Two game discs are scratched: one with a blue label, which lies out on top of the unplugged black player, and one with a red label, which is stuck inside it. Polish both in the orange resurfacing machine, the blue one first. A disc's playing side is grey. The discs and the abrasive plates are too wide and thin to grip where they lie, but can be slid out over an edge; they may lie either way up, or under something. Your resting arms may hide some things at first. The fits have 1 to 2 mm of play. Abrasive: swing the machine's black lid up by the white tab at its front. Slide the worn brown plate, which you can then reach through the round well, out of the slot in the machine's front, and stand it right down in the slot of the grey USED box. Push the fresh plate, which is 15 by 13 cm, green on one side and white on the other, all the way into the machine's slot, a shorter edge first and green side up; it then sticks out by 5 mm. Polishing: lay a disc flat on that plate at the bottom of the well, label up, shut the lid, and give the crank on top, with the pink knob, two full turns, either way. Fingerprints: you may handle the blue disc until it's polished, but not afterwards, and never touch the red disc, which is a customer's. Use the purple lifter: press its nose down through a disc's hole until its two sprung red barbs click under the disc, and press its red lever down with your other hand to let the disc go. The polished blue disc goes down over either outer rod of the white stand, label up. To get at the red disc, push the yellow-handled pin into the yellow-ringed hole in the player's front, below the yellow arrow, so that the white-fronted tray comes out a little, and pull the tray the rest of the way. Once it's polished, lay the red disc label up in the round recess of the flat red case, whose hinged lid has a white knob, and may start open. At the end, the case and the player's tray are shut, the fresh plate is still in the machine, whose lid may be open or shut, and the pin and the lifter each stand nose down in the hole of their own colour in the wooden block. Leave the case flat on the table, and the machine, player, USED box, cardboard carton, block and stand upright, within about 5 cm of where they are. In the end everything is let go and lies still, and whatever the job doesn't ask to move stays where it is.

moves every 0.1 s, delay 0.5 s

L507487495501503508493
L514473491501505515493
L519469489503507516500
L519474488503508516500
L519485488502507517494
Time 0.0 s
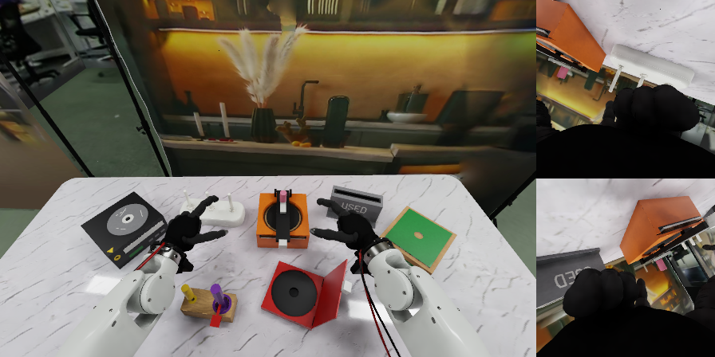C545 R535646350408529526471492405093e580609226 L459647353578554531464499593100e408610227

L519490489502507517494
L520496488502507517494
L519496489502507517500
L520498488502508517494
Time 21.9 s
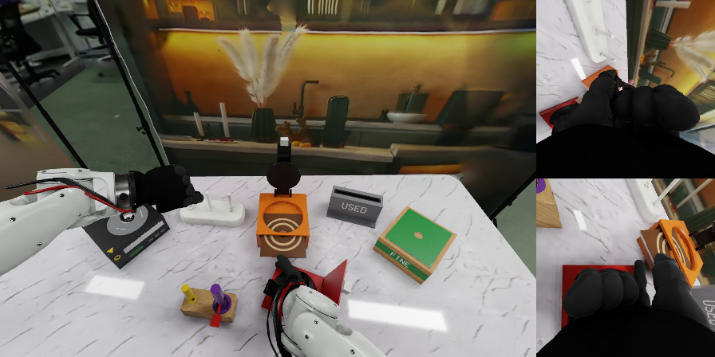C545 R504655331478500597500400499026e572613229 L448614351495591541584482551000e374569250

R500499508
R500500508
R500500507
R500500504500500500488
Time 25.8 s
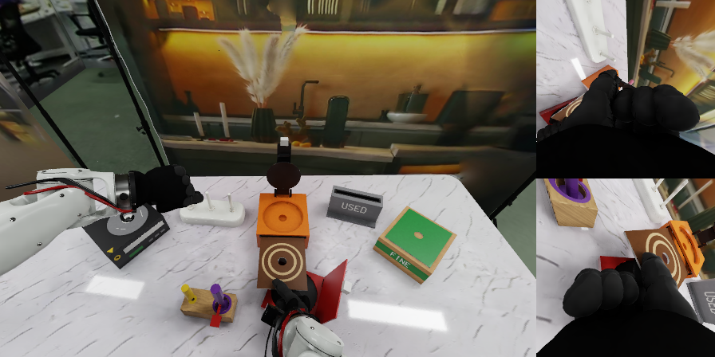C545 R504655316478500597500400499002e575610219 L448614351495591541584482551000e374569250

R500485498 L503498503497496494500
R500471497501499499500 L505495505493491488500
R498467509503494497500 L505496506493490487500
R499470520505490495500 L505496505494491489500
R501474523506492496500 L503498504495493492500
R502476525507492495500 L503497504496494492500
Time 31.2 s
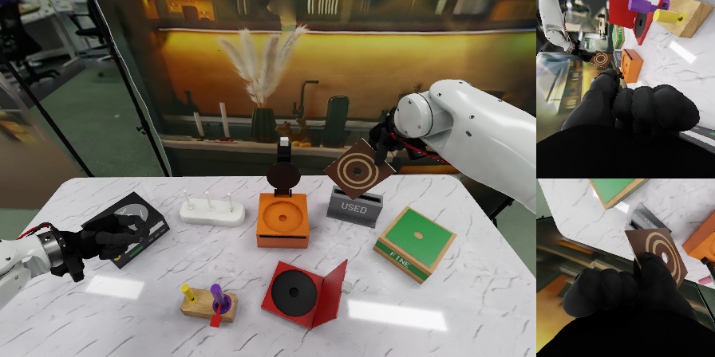C545 R571609378467594488459474412002e602557280 L426615327598484488520569570000e374576224

R499499504501494482500
R499501504501495483500
R498503504501495484500
R498505502500496491500
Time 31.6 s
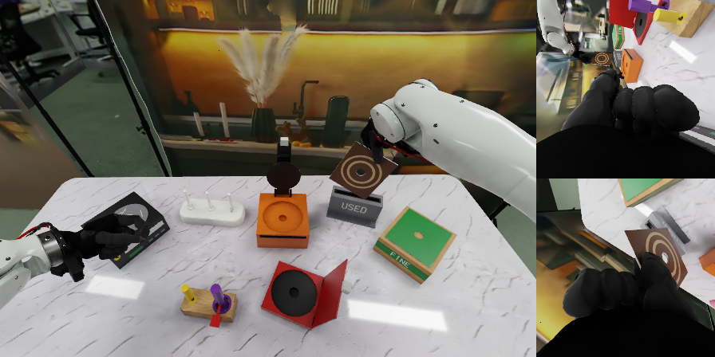C545 R572609380495599488461487409002e598556284 L426615327598484488520569570000e374576224

R498506501
R500506501
R501508501
R500508500500500499500
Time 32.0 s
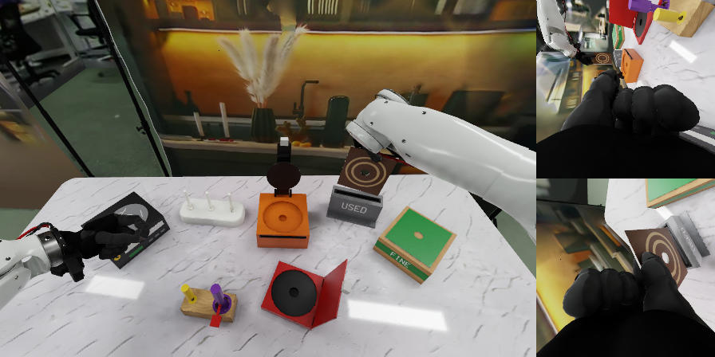C545 R572609382521597490467498406002e595555287 L426615327598484488520568570000e374576224

R500507500
R500504500
hold
hold
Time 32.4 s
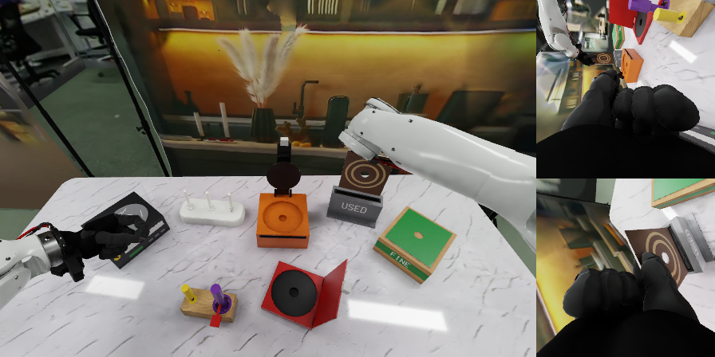C545 R572612382523597490468498405002e594556288 L426615327598484488520568570000e374576224

hold
R500502502
R500503502501500500500
R500505501
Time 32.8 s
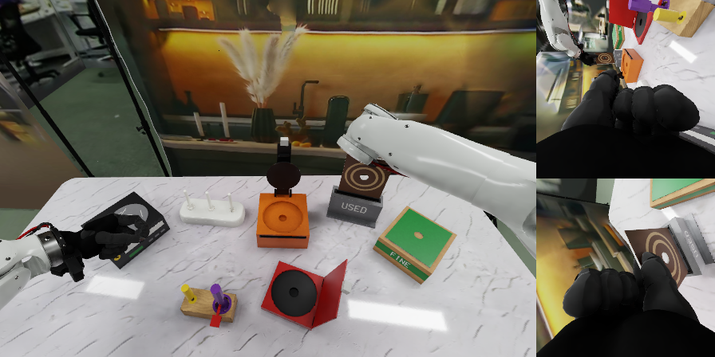C545 R572614382524597490468498405002e593556288 L426615327598484488520568570000e374576224

R500505500501499500500
R500509500
R500513500
R500518499
R500520499
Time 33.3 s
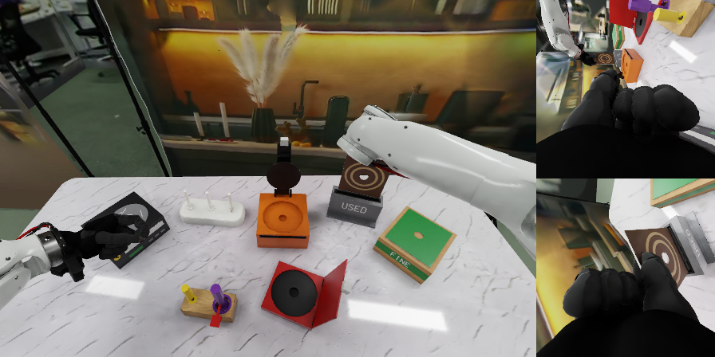C545 R572615382524597491468499405002e593557288 L426615327598484488520568570000e374576224

R500525499
R500526499
R500520499
R500516499
